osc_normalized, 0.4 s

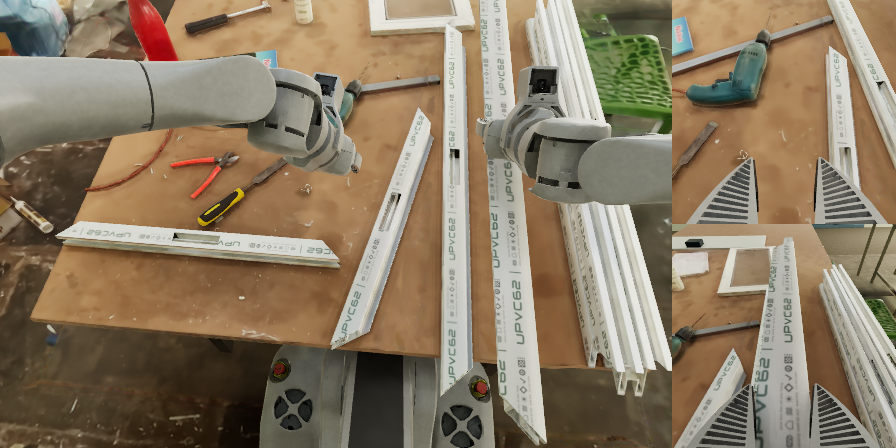R 717 -187 207, 75 -1 -66, -1 -100 -1, 59. L 652 97 167, 49 -8 -87, -17 -99 -1, 61. Camera 122 9 833, 51 10 -85, 10 -99 -6

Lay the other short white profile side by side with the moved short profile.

[-0.001, 0.000, -0.002, 0.000, 0.000, 0.000, 0.70, -0.003, -0.098, -0.048, -0.008, -0.009, -0.024, -0.04]
